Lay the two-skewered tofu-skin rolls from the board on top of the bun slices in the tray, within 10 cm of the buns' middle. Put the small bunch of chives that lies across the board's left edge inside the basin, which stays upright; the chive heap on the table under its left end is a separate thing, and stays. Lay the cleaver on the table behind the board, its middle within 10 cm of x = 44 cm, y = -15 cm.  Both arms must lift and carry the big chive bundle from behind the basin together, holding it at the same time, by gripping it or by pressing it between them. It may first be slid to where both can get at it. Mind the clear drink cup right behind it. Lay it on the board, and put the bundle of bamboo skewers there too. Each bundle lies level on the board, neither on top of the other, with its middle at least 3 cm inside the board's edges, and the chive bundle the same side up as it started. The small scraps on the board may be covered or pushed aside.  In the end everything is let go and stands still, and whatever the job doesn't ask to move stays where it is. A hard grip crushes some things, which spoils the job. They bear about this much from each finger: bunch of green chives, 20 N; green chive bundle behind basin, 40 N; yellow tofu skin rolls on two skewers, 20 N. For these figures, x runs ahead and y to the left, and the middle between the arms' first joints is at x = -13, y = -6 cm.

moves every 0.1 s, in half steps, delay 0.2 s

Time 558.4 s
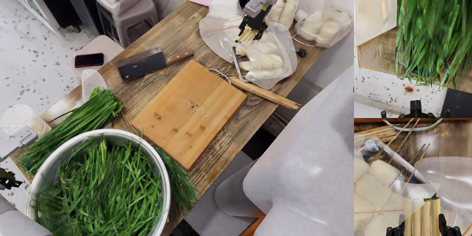C568 R565677405474593472425499566049e638590374 L375676275475596516577529444000e458604224

R504510499
R504504499
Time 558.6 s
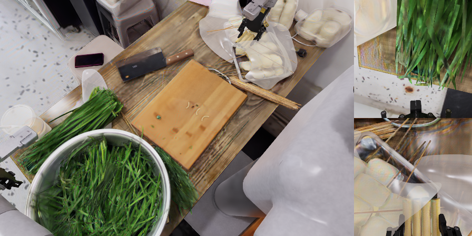C568 R565680405475593472425499566049e637591374 L375676275475596516577529444000e458604224

R504504499
R504504499
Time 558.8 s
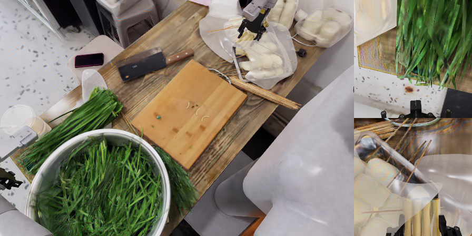C568 R565680405475593472425499566049e637591374 L375676275475596516577529444000e458604224

R504504499
R503504500
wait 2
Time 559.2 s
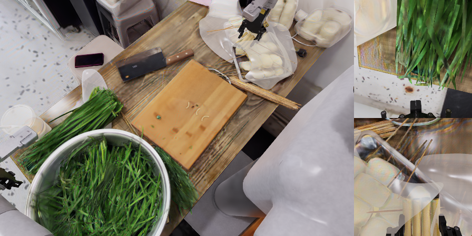C568 R566680404475593472425499566049e637591374 L375676275475596516577529444000e458604224

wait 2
R500500500500500500515
R500500500500500500515
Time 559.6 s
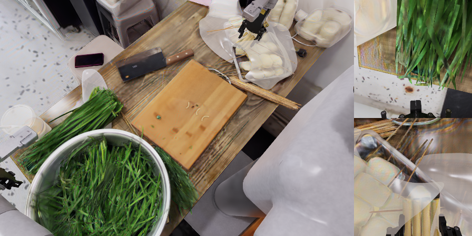C568 R566681405475593472425500566049e637591374 L375676275475596516577529444000e458604224

R500498500500500500511
R500496500
